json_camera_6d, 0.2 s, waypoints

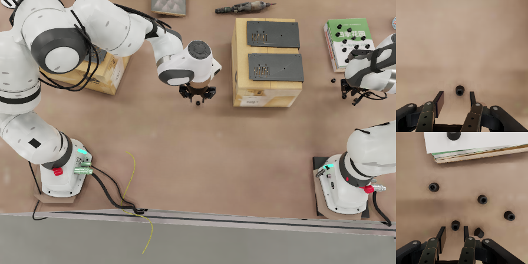R 618 -161 1293, -1 33 94, 100 3 0, 32. L -3 -133 1279, -1 33 94, 100 4 0, 45. Camera 1205, 1 -33 -94
{"right": {"position": [0.618, -0.161, 1.293], "rotation": [0.030, -0.944, 0.330, 0.999, 0.032, 0.001], "gripper": 0.032}, "left": {"position": [-0.003, -0.133, 1.279], "rotation": [0.035, -0.943, 0.332, 0.999, 0.037, 0.000], "gripper": 0.045}}

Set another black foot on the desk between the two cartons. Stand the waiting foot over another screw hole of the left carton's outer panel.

{"right": {"position": [0.617, -0.161, 1.294], "rotation": [0.029, -0.944, 0.329, 1.000, 0.031, 0.002], "gripper": 0.033}, "left": {"position": [-0.003, -0.133, 1.278], "rotation": [0.035, -0.943, 0.331, 0.999, 0.036, -0.001], "gripper": 0.044}}
